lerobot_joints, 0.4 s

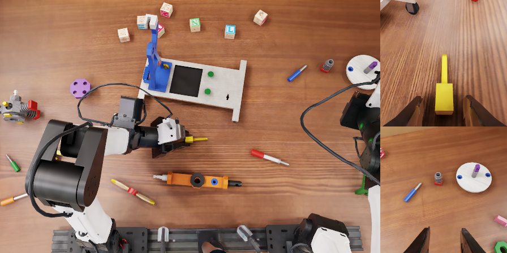R joints -18 55 48 -31 0 0, 299 -341 234, 75 -23 -62, -29 -96 0, 27. L joints -11 109 36 6 56 62, 269 54 16, 6 -86 -50, -100 -7 0, 36. Camera 37 35 886, 30 0 -95, -1 -100 -1
{"right_j1.pos": -17.6, "right_j2.pos": 55.1, "right_j3.pos": 48.2, "right_j4.pos": -31.4, "right_j5.pos": -0.4, "right_j6.pos": -0.4, "right_grip.pos": 28, "left_j1.pos": -11.4, "left_j2.pos": 108.6, "left_j3.pos": 35.8, "left_j4.pos": 5.7, "left_j5.pos": 56.0, "left_j6.pos": 62.2, "left_grip.pos": 39}

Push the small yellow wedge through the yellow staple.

{"right_j1.pos": -17.6, "right_j2.pos": 55.1, "right_j3.pos": 48.2, "right_j4.pos": -31.4, "right_j5.pos": -0.4, "right_j6.pos": -0.4, "right_grip.pos": 28, "left_j1.pos": -11.4, "left_j2.pos": 108.6, "left_j3.pos": 35.7, "left_j4.pos": 5.7, "left_j5.pos": 55.9, "left_j6.pos": 62.2, "left_grip.pos": 0}
